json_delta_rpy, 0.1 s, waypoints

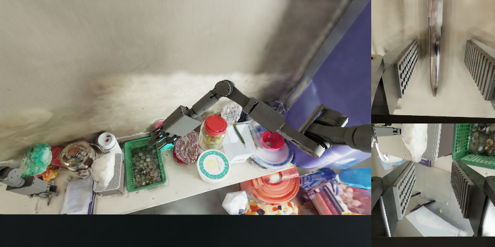R 381 113 354, -19 68 -71, 19 -68 -71, 34. L 283 673 13, 2 0 -100, 20 -98 0, 45. Base. Head 0 54. Camera 61 1 943, 58 0 -81, 0 -100 1

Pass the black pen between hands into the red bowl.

{"right": {"position": {"x": 0.6, "y": -0.2, "z": 0.8}, "rotation": {"roll": 0.1, "pitch": 0.0, "yaw": -0.2}, "grip": 0.44}, "left": {"position": {"x": 2.0, "y": 0.0, "z": 0.0}, "grip": 0.57}, "base": {"forward": 0.0, "left": 0.0, "turn_left": -0.1}, "head": {"pan": 0.0, "tilt": -0.1}}
